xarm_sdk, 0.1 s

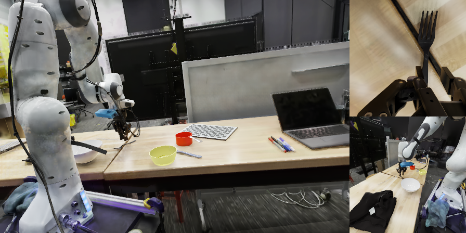R 471 86 42, 0 1 -100, 31 95 1, 32. Camera -394 -567 395, 90 35 -25, 33 -93 -12
arm.set_servo_cartesian([470.5, 85.5, 41.5, 179.5, 0.1, 161.7])
arm.set_gripper_position(307)

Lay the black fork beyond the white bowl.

arm.set_servo_cartesian([470.4, 84.9, 40.2, 179.8, -0.1, 161.8])
arm.set_gripper_position(312)
